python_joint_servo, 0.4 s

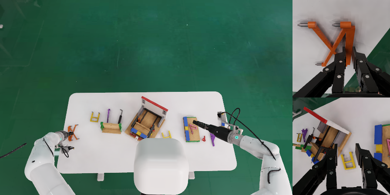R joints -88 26 106 47 -35 -62 52, 534 -298 244, 54 59 -60, 15 -77 -62, 32. L joints 81 -44 -46 -31 -150 -27 -69, 506 553 15, 40 12 -91, -27 96 0, 12. Camera 75 8 1393, 47 1 -88, 4 -100 1
right.servo_j([-1.539, 0.458, 1.848, 0.818, -0.616, -1.078, 0.907])
right.gripper.move(0.032)
left.servo_j([1.411, -0.761, -0.810, -0.533, -2.618, -0.463, -1.205])
left.gripper.move(0.012)

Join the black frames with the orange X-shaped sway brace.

left.servo_j([1.312, -0.714, -0.744, -0.650, -2.574, -0.444, -1.256])
left.gripper.move(0.000)
